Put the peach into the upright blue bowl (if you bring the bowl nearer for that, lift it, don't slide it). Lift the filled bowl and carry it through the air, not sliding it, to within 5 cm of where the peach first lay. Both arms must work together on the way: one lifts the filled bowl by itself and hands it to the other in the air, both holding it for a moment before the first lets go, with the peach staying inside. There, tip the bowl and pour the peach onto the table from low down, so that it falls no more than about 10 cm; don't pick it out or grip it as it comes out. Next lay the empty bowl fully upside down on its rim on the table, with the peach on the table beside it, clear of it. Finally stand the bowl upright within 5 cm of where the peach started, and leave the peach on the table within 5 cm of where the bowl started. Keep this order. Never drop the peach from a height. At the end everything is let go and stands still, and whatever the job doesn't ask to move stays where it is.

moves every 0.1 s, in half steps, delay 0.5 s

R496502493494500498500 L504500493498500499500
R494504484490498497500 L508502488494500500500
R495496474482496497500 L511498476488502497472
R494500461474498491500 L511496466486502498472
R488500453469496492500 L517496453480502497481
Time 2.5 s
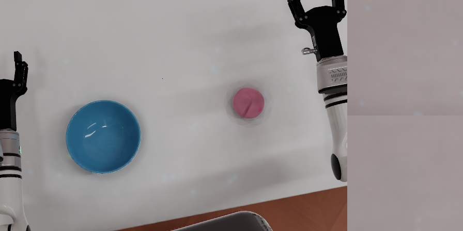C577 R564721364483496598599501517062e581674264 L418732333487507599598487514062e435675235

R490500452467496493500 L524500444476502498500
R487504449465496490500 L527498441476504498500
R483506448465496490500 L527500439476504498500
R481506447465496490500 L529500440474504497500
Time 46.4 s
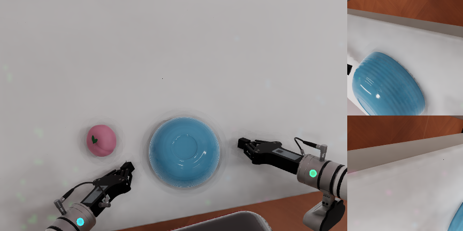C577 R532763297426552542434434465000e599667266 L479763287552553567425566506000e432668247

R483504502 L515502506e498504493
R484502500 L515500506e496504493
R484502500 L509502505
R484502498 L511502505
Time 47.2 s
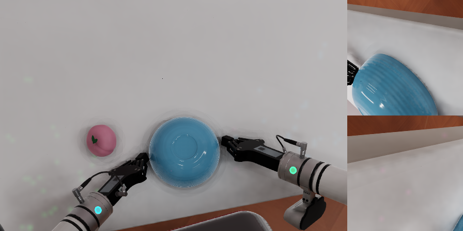C577 R524766299426552542433434465000e594669266 L486766291552553568425566506000e435670247

R489498495 L509500496
R489498495 L510500494
R489498493 L510500494
R489498493 L510498494
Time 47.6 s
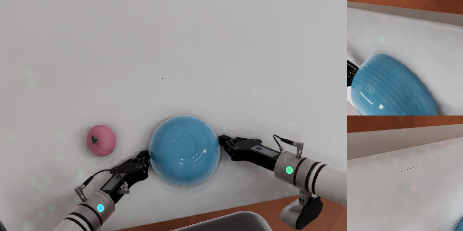C577 R523766299427553543433435465000e594670266 L486766292551553568425566505000e436670247

R489498495 L510498494
R491498495 L510500494
R491498493 L509500496
R491498493 L509500496
R491498493 L510498494
R491498493 L510498494
R489492495495500505500 L511494497496502493500
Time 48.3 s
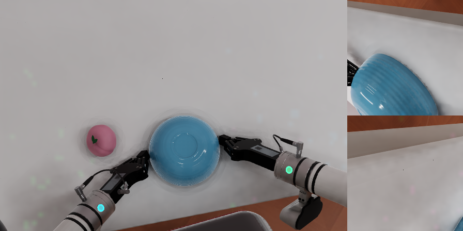C577 R523766299427553543433435465000e594670266 L486766293550553568425566505000e436670247

R487488494490500508500 L513488497492500490500
R488478497480502511500 L513478499488500484500
R490470497475502514500 L512470501484498477500
R490466499472502517500 L512466508483496472500
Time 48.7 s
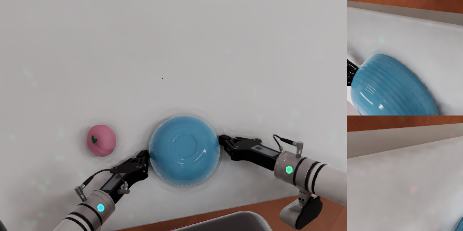C577 R523766299427553543433435466000e594669267 L486766292550553568425566505000e436670247

R492466500471504517500 L513466506481496472500
R491468502471504517500 L515468506478496473500
R491472502468506518500 L515472506476494473500
R491474504469506516500 L515476506476494473500e488480515
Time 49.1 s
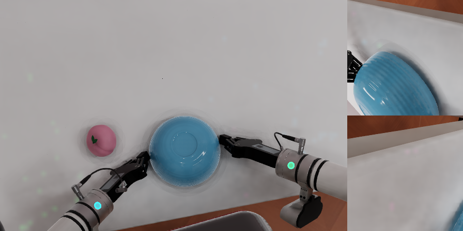C577 R523764299425554538436426478000e594666270 L486764292554554564432573495000e434667250

R493472504469506514500 L515476506476494475500
R493472504470506512500 L516474509477492477500
R495474503470508512500 L518474509475492477500
R495474503468510512500 L519476507473490476500
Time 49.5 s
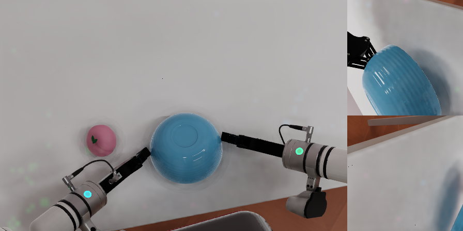C577 R524760300421554530444417502000e595662276 L487759293561554559449583477000e431662254

R495474503468510512500 L519476507475490479500
R496476505468510510500 L521478506473490478500
R497478503468510510500 L521476508475490479500
R497478503468510510500 L521478508475490479500
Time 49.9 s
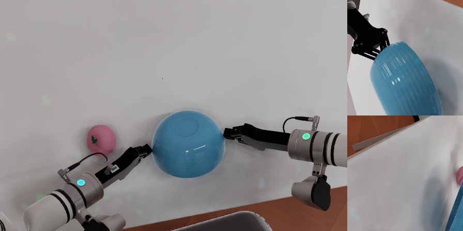C577 R525757301420555524450416523000e594659279 L488756293565554554464584459000e430659257

R498480501469510508500 L521480508472488480500
R497480503467512507500 L523482508474488480500
R497480503467512507500 L523482508472488480500
R499482504467512507500 L523484508472488482500
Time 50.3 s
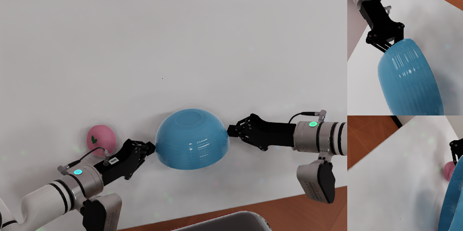C577 R527754301418555517459425552000e593655282 L490754294569555548483576437000e430655260

R498484501467512507500 L523484508474488482500
R498488501467512506500 L523486506472486482500
R498490499466514503500 L521488508471486484500
R498490499468514504500 L523492506471486486500
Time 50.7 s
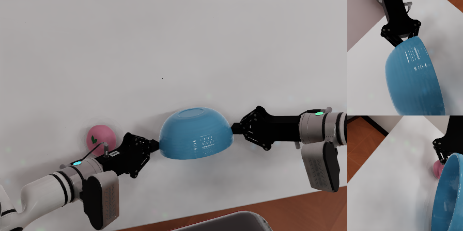C577 R528752302418556512467437571000e592654284 L492752295571556543498563422000e431653263

R500490500468514504500 L523492506471486486500
R500492500468514502500 L524492504471486486500
R498494499469514500500 L521492506472486488500
R498492499467516499500 L522492504470486488500
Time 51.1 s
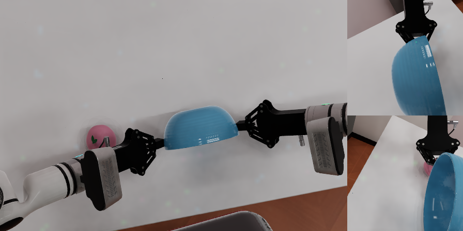C577 R531752303419558506479460589000e591653285 L495751296572558538516540410000e433650265

R500492500467516499500 L522492502470484488500
R499490502469516500500 L522490504472484490500
R499490502469516498500 L520490503470484490500
R500492500469516498500 L519490505470484490500
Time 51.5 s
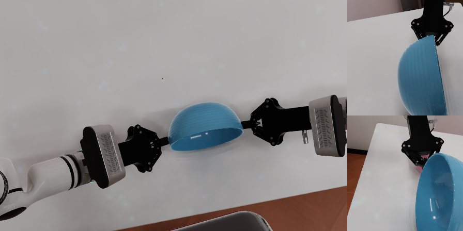C577 R533752303420560502490483598000e590653286 L497751296573560533530517406000e436649267

R499490502469518498500 L520492503472484490500
R500492500470518496500 L520492503471484492500
R500492500468518495500 L518492503471482494500
R499494502471518494500 L520492503471482494500
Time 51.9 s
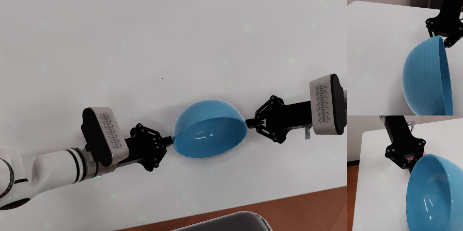C577 R536752303423563498503508600000e589652287 L499752296572563528543492410000e438646269

R498494501472518495500 L518494503471482494500
R498496501471518492500 L518494503472484495500
R499498502471518492500 L518496503472482496500
R498500501474518491500 L514498502471482498500
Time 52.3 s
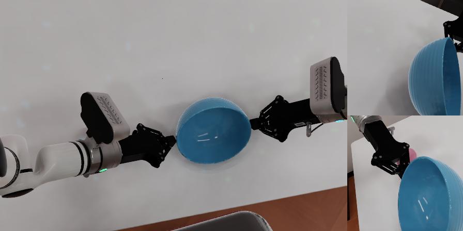C577 R537752303425565494517528595000e587650288 L500752296572565524552472419000e441644271

R497500497472520490500 L512498501469482498500
R496500499472520488500 L512498501471482498500
R496502499474518489500 L512500501473482501500
R494502500480514490500 L510500501477486502500
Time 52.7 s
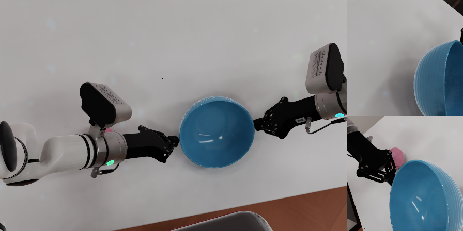C577 R539752303428569490532546583000e585649289 L502752296570569519562454437000e445642273

R494502500484512491500 L510498503483490502500
R493504502491506495500 L507500504492494500500
R494506500 L505504504
R494506498 L505506504
